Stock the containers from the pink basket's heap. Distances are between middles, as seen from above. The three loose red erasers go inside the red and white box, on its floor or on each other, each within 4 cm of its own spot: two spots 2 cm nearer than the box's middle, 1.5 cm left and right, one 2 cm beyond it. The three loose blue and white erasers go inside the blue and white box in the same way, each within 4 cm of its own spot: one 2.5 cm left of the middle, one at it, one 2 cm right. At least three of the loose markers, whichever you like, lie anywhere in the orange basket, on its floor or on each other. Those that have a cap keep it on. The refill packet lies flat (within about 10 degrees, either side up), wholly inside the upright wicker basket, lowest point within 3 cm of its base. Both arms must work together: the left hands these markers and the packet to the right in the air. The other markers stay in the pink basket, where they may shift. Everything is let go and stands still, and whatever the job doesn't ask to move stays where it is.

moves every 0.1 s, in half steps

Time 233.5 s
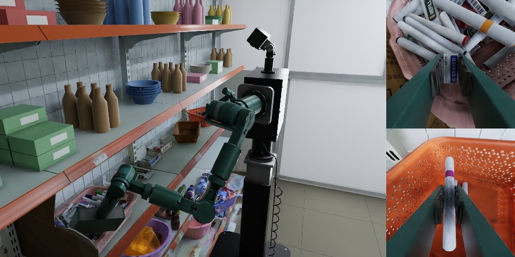C520 R516672818430563533548507587015e593650733 L405673453450582528580532551020e508635439

R488516497495500494490e501496511
R488516499497500495490e505496511
R491514500497500495490
R492514497497500495490
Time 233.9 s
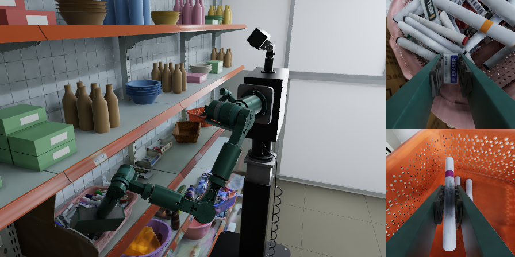C520 R514676817433567531548508587015e592649734 L405673453450582528580532551020e508635439

R493508499
R496508500496500497490
R496510500496500495490
R494508501
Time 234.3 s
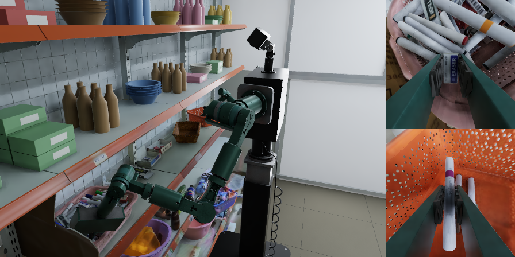C520 R513678817435570530548508587015e590648735 L405673453450582528580532551020e508635439

R494506501498502496490
R495508498
R493506499499500498490e507498510
R496506500498500496490e509496514
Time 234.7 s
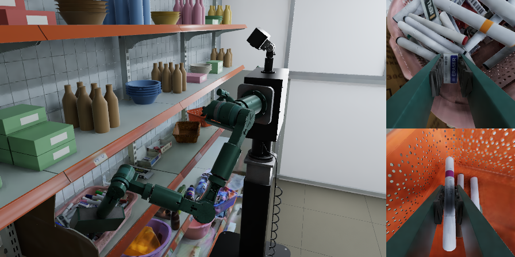C520 R511679817436571529549508587015e590647736 L405673453450582528580532551020e508635439

R498506501
R496506500498500496490
R496506500
R496504502499500498490
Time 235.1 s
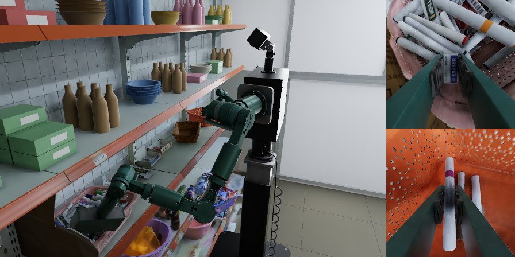C520 R511681817438573529549508587015e589647737 L405673453450582528580532551020e508635439

R496506502498500496490
R494506501
R496506500498500496490
R496506500
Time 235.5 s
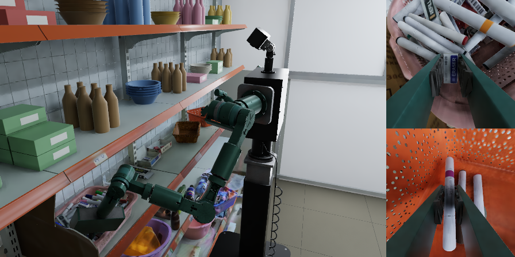C520 R510682817440575528550508586015e588646738 L405673453450582528580532551020e508635439

R496502502499500498514e504496509
R500500500499500498514e509498509
R500498500500500500509
hold
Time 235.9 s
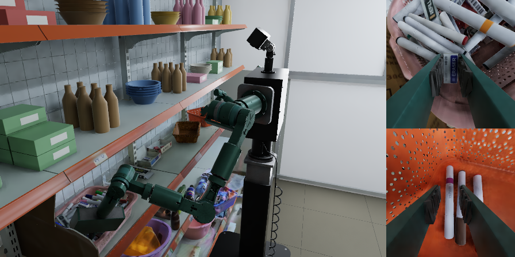C520 R510682817441576528550507586028e589645739 L405673453450582528580532551020e508635439

hold
hold
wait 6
R504490500502500504500 L501488502502500504490
R511480499503500507500 L501476502
